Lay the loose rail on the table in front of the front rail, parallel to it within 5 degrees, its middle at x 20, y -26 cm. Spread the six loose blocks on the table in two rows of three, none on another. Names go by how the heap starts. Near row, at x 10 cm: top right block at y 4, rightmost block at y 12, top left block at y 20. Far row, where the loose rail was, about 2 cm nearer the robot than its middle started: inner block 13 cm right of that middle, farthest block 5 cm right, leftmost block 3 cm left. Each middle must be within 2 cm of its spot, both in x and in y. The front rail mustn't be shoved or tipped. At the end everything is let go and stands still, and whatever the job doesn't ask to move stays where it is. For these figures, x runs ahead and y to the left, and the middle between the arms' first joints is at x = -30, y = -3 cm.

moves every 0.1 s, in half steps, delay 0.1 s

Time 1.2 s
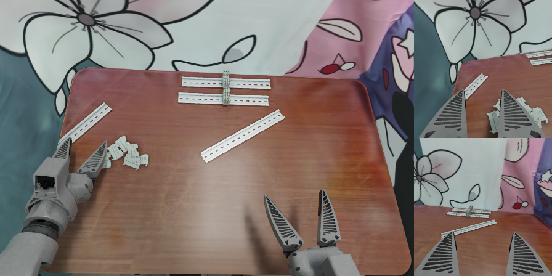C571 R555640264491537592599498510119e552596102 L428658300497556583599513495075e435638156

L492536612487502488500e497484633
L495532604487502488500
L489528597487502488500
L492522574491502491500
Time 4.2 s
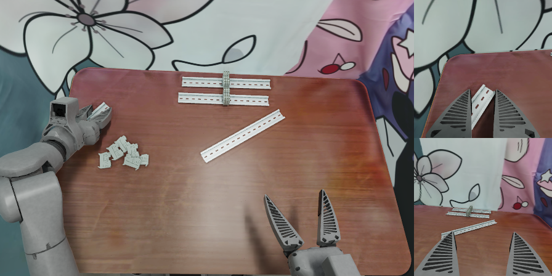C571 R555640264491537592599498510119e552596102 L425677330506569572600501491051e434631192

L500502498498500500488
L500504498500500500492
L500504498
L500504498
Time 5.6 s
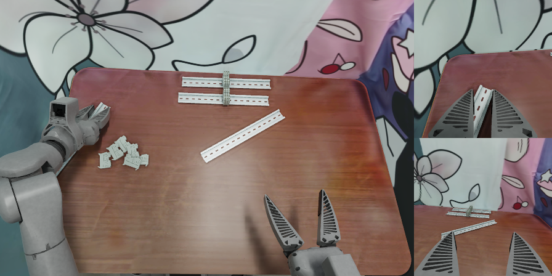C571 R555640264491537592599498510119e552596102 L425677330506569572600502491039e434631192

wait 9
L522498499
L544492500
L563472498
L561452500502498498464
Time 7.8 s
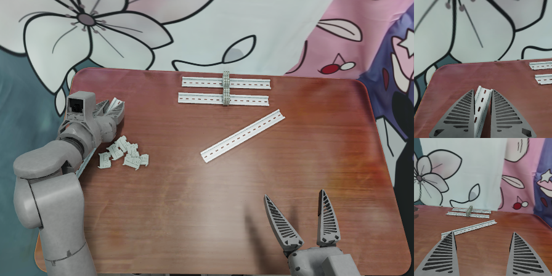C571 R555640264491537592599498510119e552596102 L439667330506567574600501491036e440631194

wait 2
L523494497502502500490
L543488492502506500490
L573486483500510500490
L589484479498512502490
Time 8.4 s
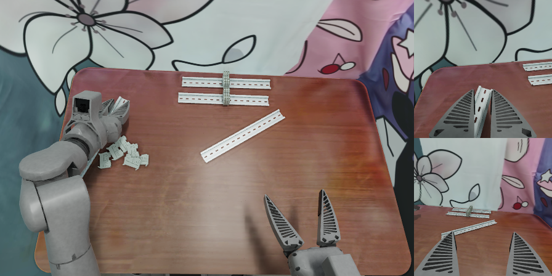C571 R555640264491537592599498510119e552596102 L445664329508566574599502488036e442631193

L608480478498514502490
L614478474500514502490
L618478475500516500490e542496499
L616480475500516500490
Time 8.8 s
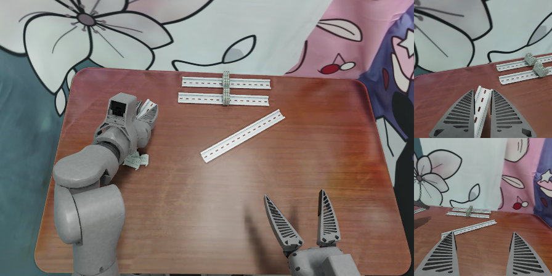C571 R555640264491537592599498510119e552596102 L467659325514567573597504477036e447630194

L624482476498516500490
L622488477498516502490
L628492480500518500490
L625494482500518502490
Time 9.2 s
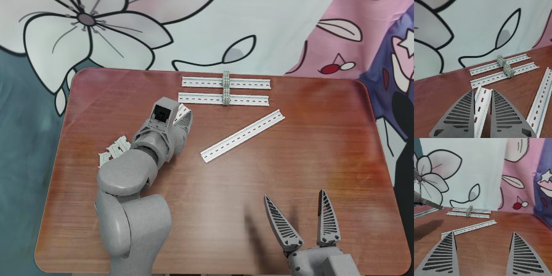C571 R555640264491537592599498510119e552596102 L492655320522567571594505466036e456629195

L623502484500518502490
L623506488500518502490
L628512490500518502490
L630518491500518502490
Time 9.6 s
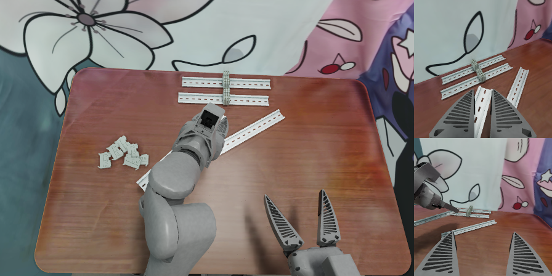C571 R555640264491537592599498510119e552596102 L517656317529568567589506454036e464626196

L626522496502518502490
L617526499502518502490
L617528501502518502490
L615526501504518502490
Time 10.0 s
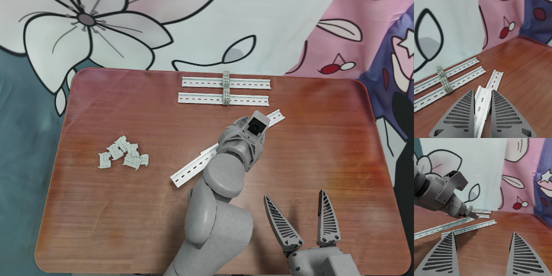C571 R555640264491537592599498510119e552596102 L543662315537569562582507443036e467621201

L600524503504514502490
L588522505502512502490
L561518508502508502490
L539516511504504502490
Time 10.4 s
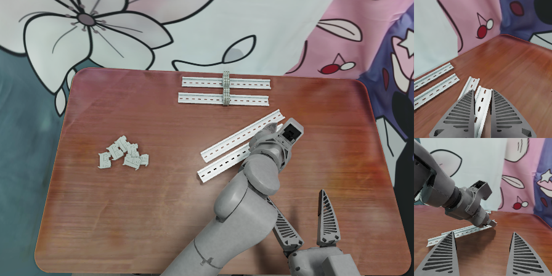C571 R555640264491537592599498510119e552596102 L563669313543569558575508435035e468615209

L529522506
L524526505
L514522504
L505514505
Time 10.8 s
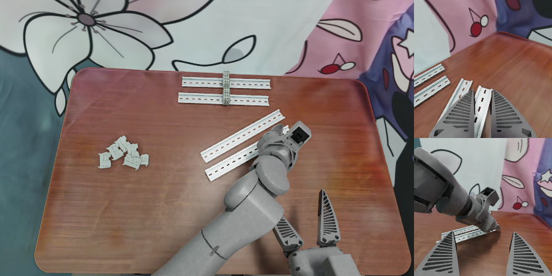C571 R555640264491537592599498510119e552596102 L568674314543569558574510434035e468611213

L504510502e486494512
L504508501e484492516
L493502511502500500516
L497500508500500500516
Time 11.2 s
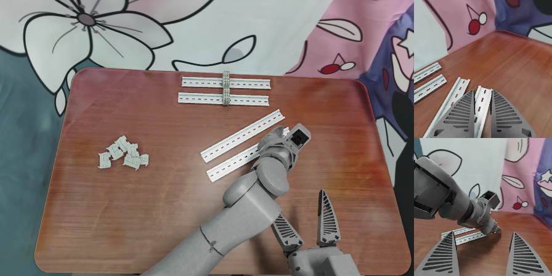C571 R555640264491537592599498510119e552596102 L569676314543569558574510434035e466610215

L502500502500500498515
L506498499500500498505
L506498497
L504500497
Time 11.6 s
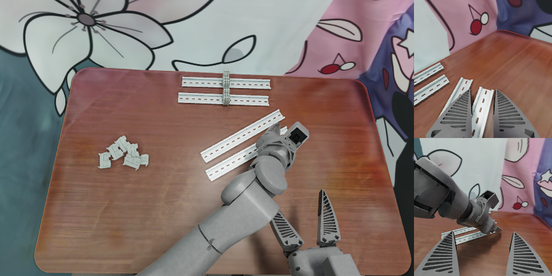C571 R555640264491537592599498510119e552596102 L568676315543569558574510434050e466609216

L504500499
hold
hold
hold
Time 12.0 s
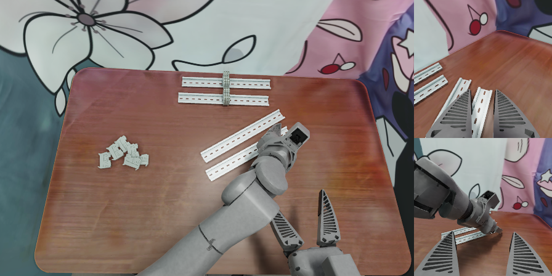C571 R555640264491537592599498510119e552596102 L569676315543569558574510434050e466610215

hold
L500476500502496496500
L500454500505494495500
L476436495504486486500
L451424492503480480500
L408446480496474467500e435584427
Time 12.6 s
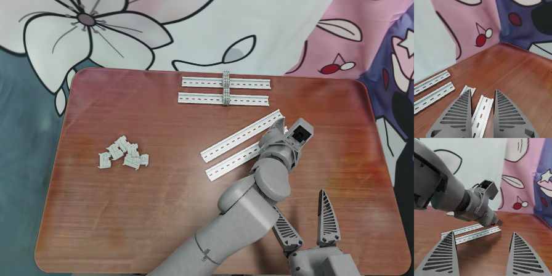C571 R555640264491537592599498510119e552596102 L567664315544563564579506439050e464615210

Re516500498 L377472472490472456500e418592403
Re518498498 L348492472488470456500
L358496461488472456500
L370494447492474467500
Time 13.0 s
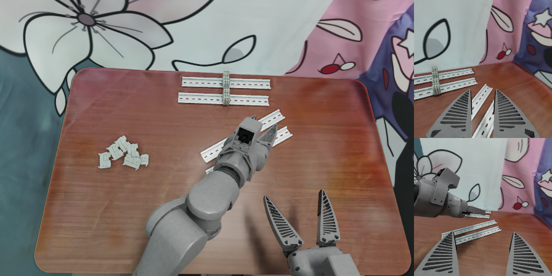C571 R555640264491537592599498510119e553596101 L542654312548552571587477457050e451631192

L371490441495476475500
L376492431498480484500e459526378
L379496424499482492500e457514379
R481502506501492496494 L375498419502482500500
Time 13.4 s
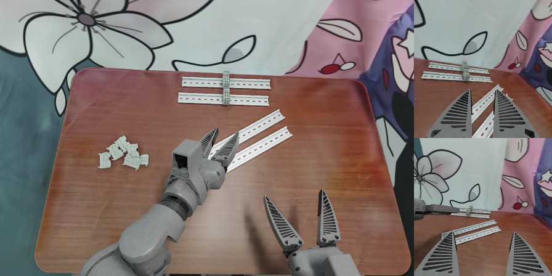C571 R555640264491537592599498510119e554596102 L516650302544545578588461472050e444638167

R461504509501484492494 L382496414503484506500
R429506517500472488482 L385496408504486513500
R408506522500462484485 L387496407504486515500
R388504528503454480477 L385498404506486517500
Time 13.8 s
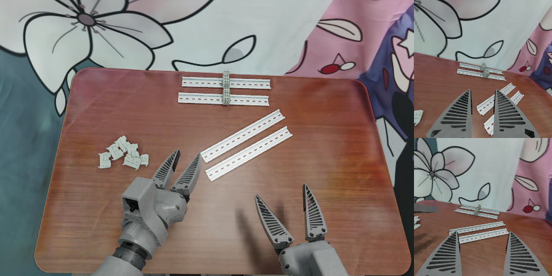C571 R545641266481539590597492524100e561601105 L492647286533544584592466481050e435636142

R381506531503452478485 L389498405506488519500
R371512532503452478479 L392498401506490519500
R371512534503454478487 L394498402506490519500
R372514536503456478484 L398500400504488519500
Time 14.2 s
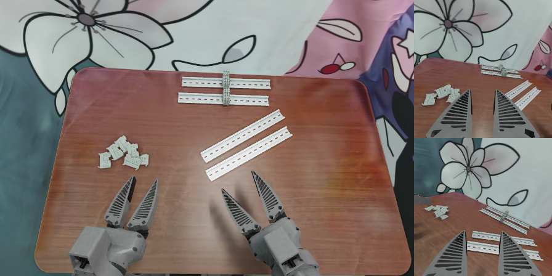C571 R521645271458543580582480554069e577616122 L467644268518542589597479490050e423621115

R376512536505458480491 L400500400504488517500
R380516537505462480490 L400498400504490515500
R384520539504466482495 L400500398504490515500
R388522542506470485500 L409504408502488514500
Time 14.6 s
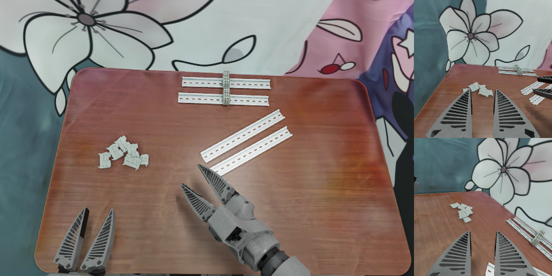C571 R494650275442549565560472575052e585630153 L445641251505538592600492498050e419593091

R390524542506474485500 L420506419500490512500
R388526540506476487500 L441504442501492510500
R387524544506476489500 L457504458501494508500e531450482
R400530539505482493500 L481502477
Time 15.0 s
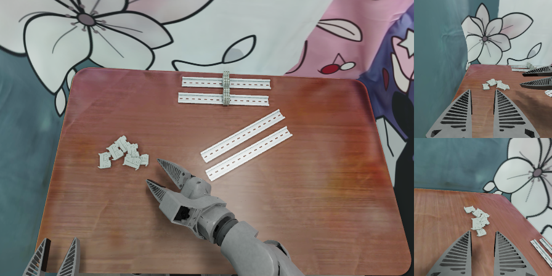C571 R470659279435555553540466585050e581634178 L430641237496536593600499505050e423572081

R415532535505488495500 L493502491
R439530522502494498500
R459522517
R479514507
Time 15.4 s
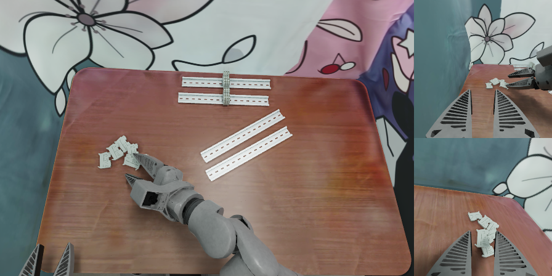C571 R455666284433556548533464587050e572635190 L428641235494536593600501506050e426569080

R490502503
R496496501
R498498500
R498498500
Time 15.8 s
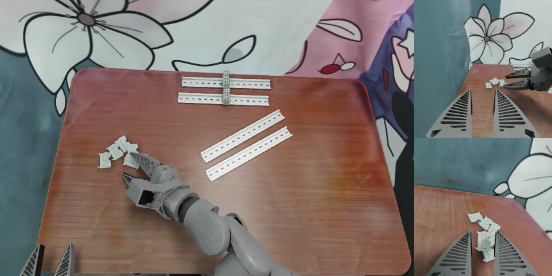C571 R453668285433556549533464587050e571636190 L428641236495536593600501505050e426569080

hold
R492502503502500498500
R487506506504502499500
R486514512504502499500
R484518512504500499500
R486518512
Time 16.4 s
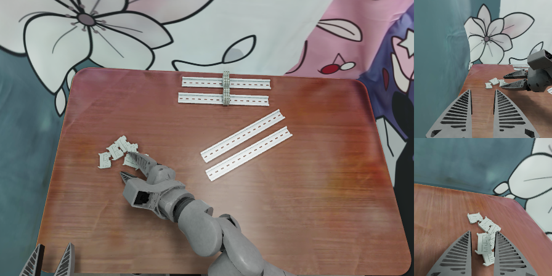C571 R451670286434556550533461586050e569636190 L428641235495536593600501505050e426569080

R490518513
R494516511
R497512508
R498508504
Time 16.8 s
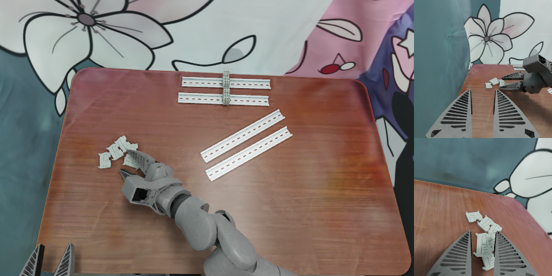C571 R450673288434555551533460586050e567636190 L428641235495536593600501505050e426569080

R498506502
R500504500500500498495
R502504498500502498495
R502504500500502498495
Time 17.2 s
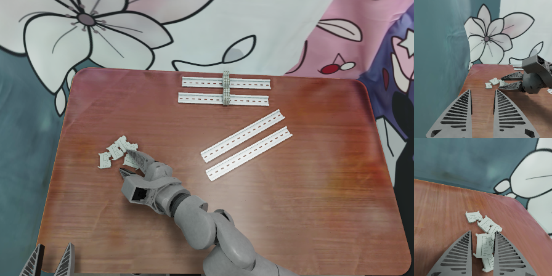C571 R449674289434555551533460585047e567636190 L428641235495536593600501505050e426569080

R502502500498500500495
R500502498498500500495
R502502500500500500495
R502500502500500500495
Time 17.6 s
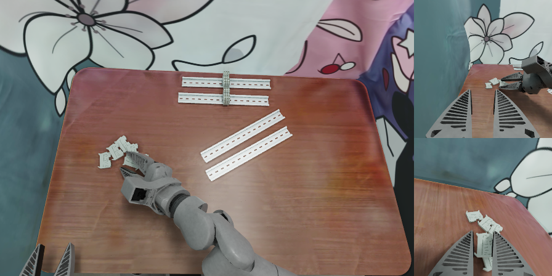C571 R449674288434555551533460586039e567636190 L428641235495536593600501505050e426569080

R502500500500500500495
R502500500500500500495
R500500500500500500495
R500500500500500500495
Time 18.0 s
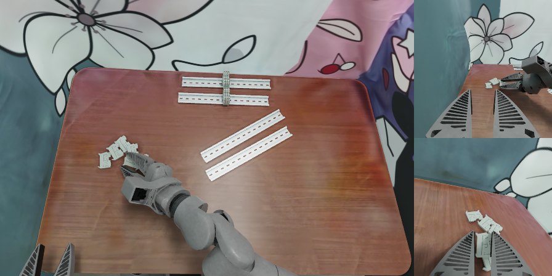C571 R449674289434555551533460585034e567636190 L428641235495536593600501505050e426569080

R500500500500500500508
R500492498
R500486498
R501478496
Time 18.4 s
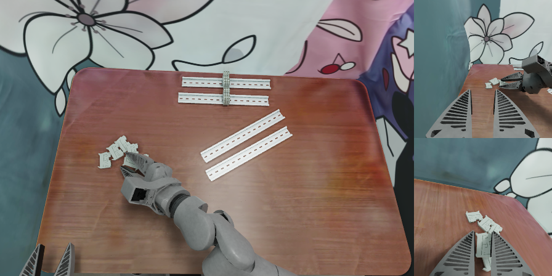C571 R449673288434555551533460586034e567636191 L428641235495536593600501505050e426569080

R501470496
R502474498
R502482500
R502492500
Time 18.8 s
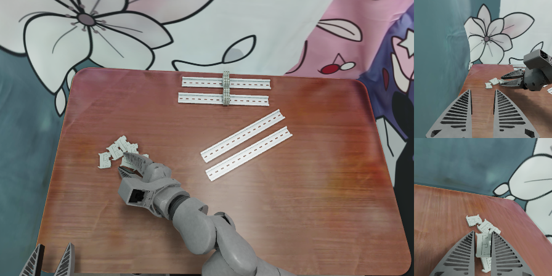C571 R449669287434556551533460586034e567636191 L428641235495536593600501505050e426569080

R502496502
hold
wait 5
R510498487492496499500
R518496472484490498500
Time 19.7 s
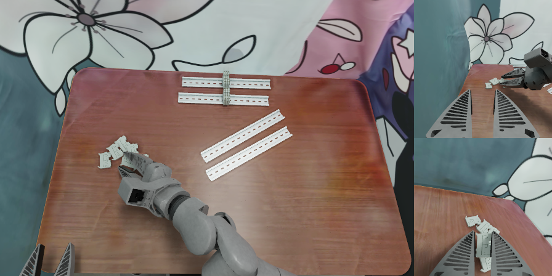C571 R450668287434556550532461586034e568636192 L428641235495536593600501505050e426569080

R530494455474484497500
R540494443466480496500
R548500440464478495500
R551510436465478493500
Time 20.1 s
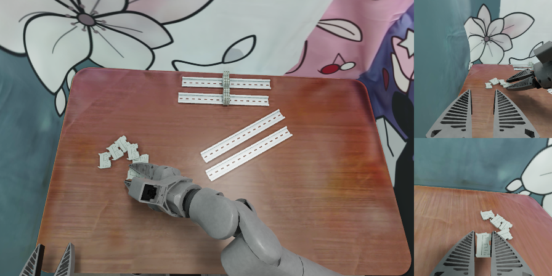C571 R456667276430566529520479596034e573633199 L428641235495536593600501505050e426569080

R545520445471482494500
R540522459476486495500
R526528471486492498500
R516530482494496499500
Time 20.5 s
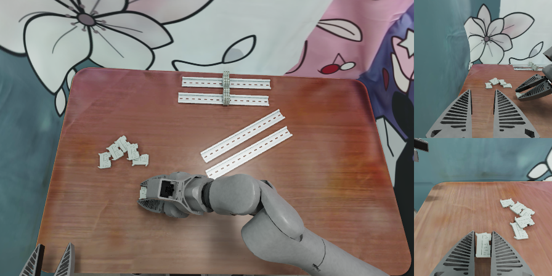C571 R464671265431572507508497600034e578629204 L428641235495536593600501505050e426569080

R506528485
R501522490
R497516492
R497512494
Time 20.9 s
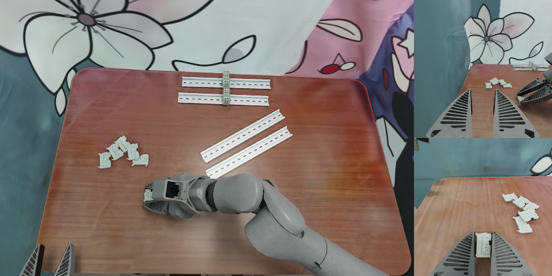C571 R466675264431572505507499600034e580629203 L428641235495536593600501505050e426569080

R499508496498500500514
R497506494498500500513
R497504494500500502508
R497502496
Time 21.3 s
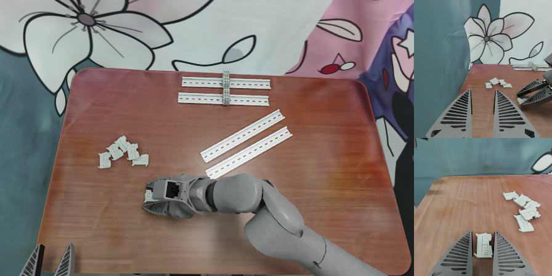C571 R466676264431572505507500600045e580629203 L428641235495536593600501505050e426569080

R497502496
R498500500
hold
R496480501
R496462503500498500500
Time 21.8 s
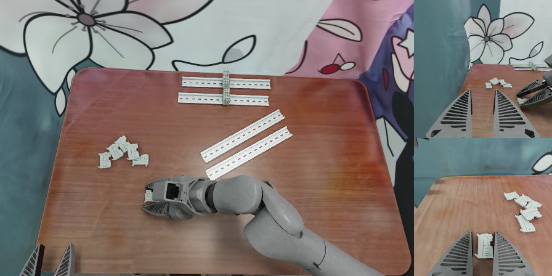C571 R465676264431572505507500600046e579629203 L428641235495536593600501505050e426569080

R474456529501490496509
R453462554501484494509
R437468581503480494513
R430474592505478495509
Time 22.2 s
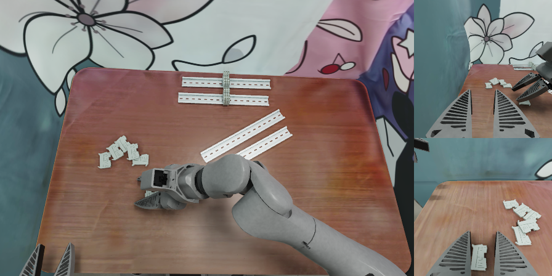C571 R460671268433574498498502600055e573625215 L428641235495536593600501505050e426569080

R427482593505480495508
R426484591505480495505
R431490580505480495500e405422576
R434494572505482495500e401418562
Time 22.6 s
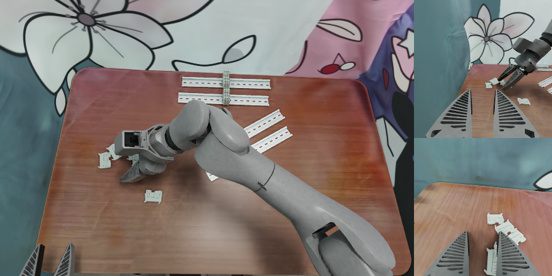C571 R446671284437577489484501599063e555613232 L428641235495536593600501505050e426569080

R450490562504488497500
R460488541502490498500
R478494517
R489494505
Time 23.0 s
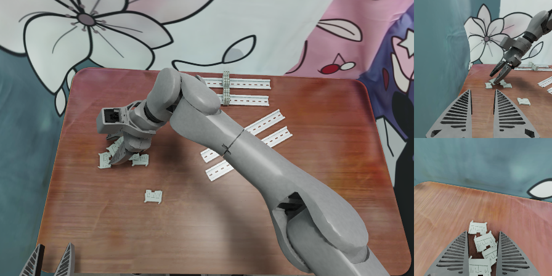C571 R438670295440579485476500597064e540602240 L428641235495536593600501505050e426569080

hold
hold
hold
R502514498
R502526498
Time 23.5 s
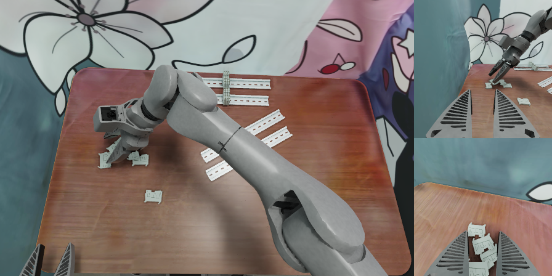C571 R437670295440579485476500597064e538601240 L428641235495536593600501505050e426569080

R502530498
R500530498
R500522500
R500516498e505496505
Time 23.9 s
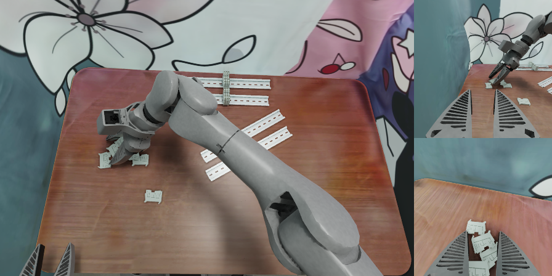C571 R437675295440579485475500597064e537602239 L428641235495536593600501505050e426569080

R500510498500500500495e509496505
R500500500500500500495
R500500500500500500495
R498496502500500500495
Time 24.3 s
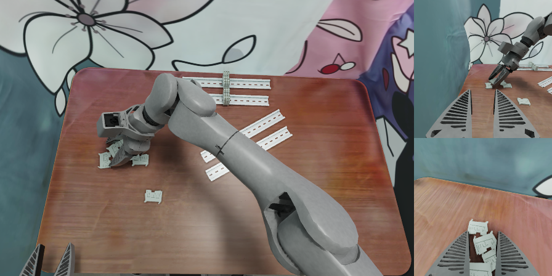C571 R437676294441579484475501597059e537602239 L428641235495536593600501505050e426569080

R498494502500500500495
R500496502500500500495
R500492502502500500495
R500486502502500500495
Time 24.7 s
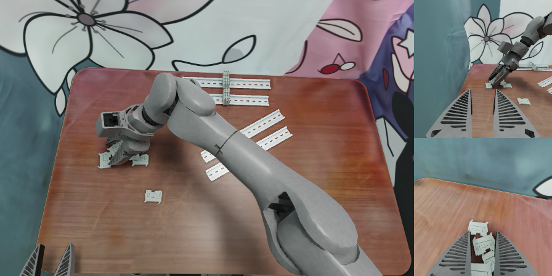C571 R437675294441579484474500597051e537601239 L428641235495536593600501505050e426569080

R503478504500500500495
R503472504500502500495
R501472504500502500495
R501476504500502500495e516484514
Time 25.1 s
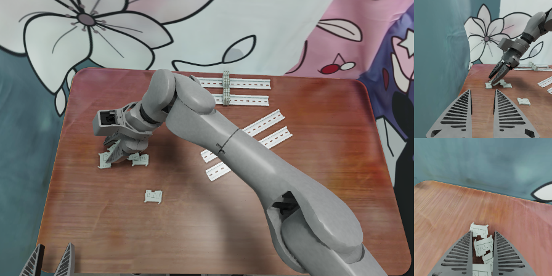C571 R437671293441579484474500597043e538601240 L428641235495536593600501505050e426569080

R501484504500502502495e515486512
R507492511502502500495
R503500504500500500495
R502500502500500500495
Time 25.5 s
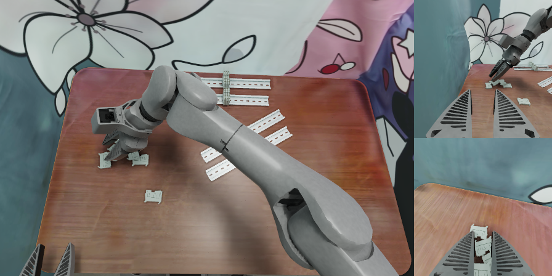C571 R437669294440579484474500597035e541599242 L428641235495536593600501505050e426569080

R500500500500500500495
R500500498500500500495
R502502500498500500495
R500502502498500500495
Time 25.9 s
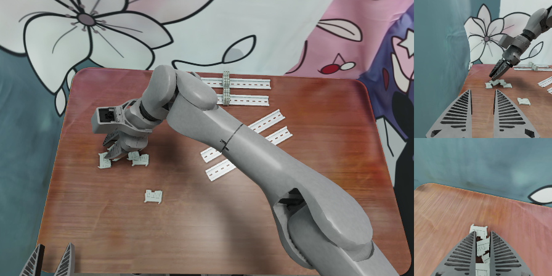C571 R437669294440579484474500597027e541599242 L428641235495536593600501505050e426569080

R498498500500500500495
R498498498500500500495
R502502500500500500495
R502502502500500500495
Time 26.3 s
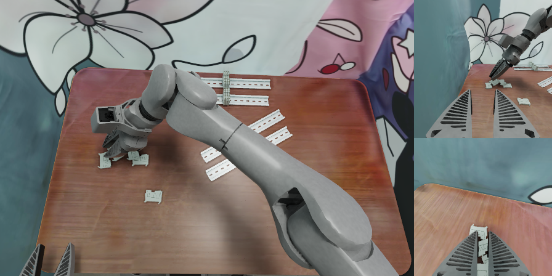C571 R437668294440579484474500597020e540599242 L428641235495536593600501505050e426569080

R500500500500500500495
R500500498500500500495
R500500498500500500495
R500502500500500500495
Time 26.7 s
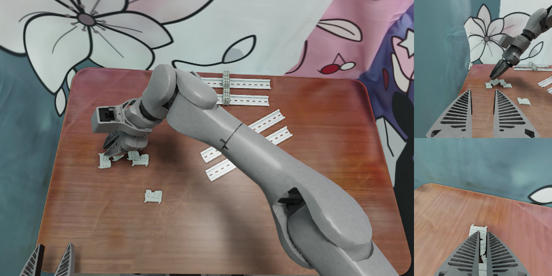C571 R437668294440579484474500597012e540599242 L428641235495536593600501505050e426569080

R500502502500500500495
R500500500500500500495
hold
hold
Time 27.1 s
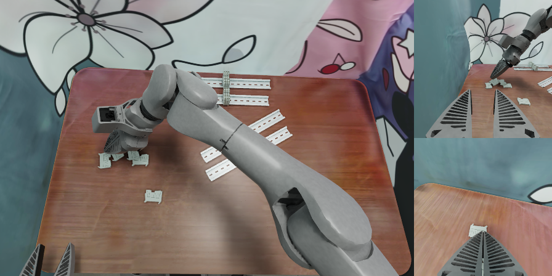C571 R437669294440579484474500597000e540599242 L428641235495536593600501505050e426569080

hold
R502498502500500500540
R502496502500500500540
R500494500500500500540
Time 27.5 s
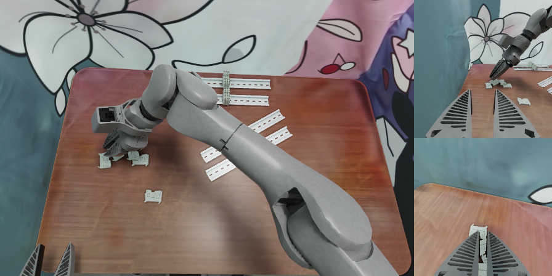C571 R437669294440579484474500597024e540599242 L428641235495536593600501505050e426569080

R500494500500500500531
R500494500500500500520
R500494502500500500508e507490507
R500494502e507490507
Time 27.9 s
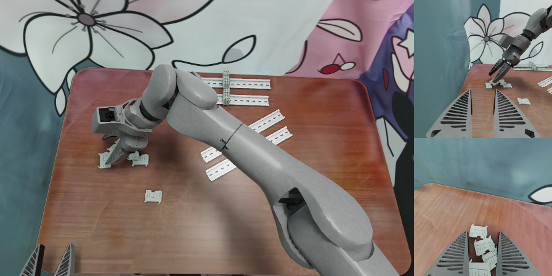C571 R437668293440579484474501597064e541599242 L428641235495536593600501505050e426569080

R501494508
hold
hold
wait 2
R500510500505502491500
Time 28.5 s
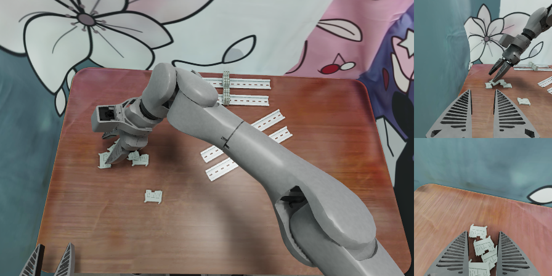C571 R437668294440579484474500597064e541598243 L428641235495536593600501505050e426569080

R500520502510506483500
R500524502510506483500
R500528500508504485500
R502524502505502491500
